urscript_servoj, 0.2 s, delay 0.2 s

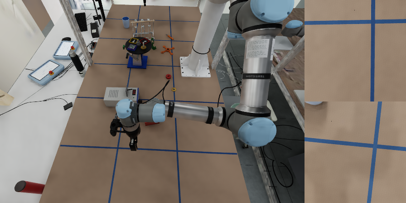R joints 87 -88 93 -95 135 -2, 506 -772 196, -4 2 -100, 10 -100 -3, 87. L joints -88 -88 -98 -81 -132 1, 461 820 222, -8 8 -99, -2 -100 -8, 88. Camera 377 1107 1048, 1 -55 -83, -100 -3 1
servoj([1.5138, -1.5321, 1.6275, -1.6587, 2.3606, -0.0394]) # right
rq_move(2) # right
servoj([-1.5279, -1.5390, -1.7077, -1.4153, -2.3063, 0.0167]) # left
rq_move(0) # left

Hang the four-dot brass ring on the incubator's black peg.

servoj([-1.4481, -1.6900, -1.6949, -1.3775, -2.3156, 0.1679]) # left
